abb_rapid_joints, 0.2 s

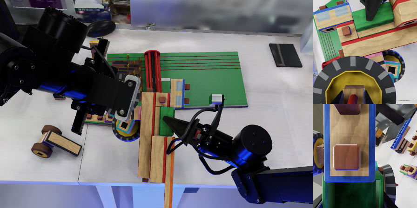R joints 24 100 31 77 -43 61, 316 -26 173, 38 92 9, 53 -13 -84, 52. L joints -30 82 90 -57 14 78, 312 86 262, 40 -51 -76, -80 22 -56, 20. Camera -10 8 700, 57 0 -82, 7 -100 5
T_ROB_R: MoveAbsJ [24.3,99.8,31.2,76.9,-42.8,61.5], vmax, fine, tool0;
T_ROB_R: g_MoveTo 51.6;
T_ROB_L: MoveAbsJ [-29.9,81.9,89.5,-57.0,13.6,78.4], vmax, fine, tool0;
T_ROB_L: g_MoveTo 19.5;

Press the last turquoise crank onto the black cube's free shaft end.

T_ROB_R: g_MoveTo 11.0;
T_ROB_L: MoveAbsJ [-31.4,84.6,92.6,-59.9,12.4,82.3], vmax, fine, tool0;
T_ROB_L: g_MoveTo 0.0;
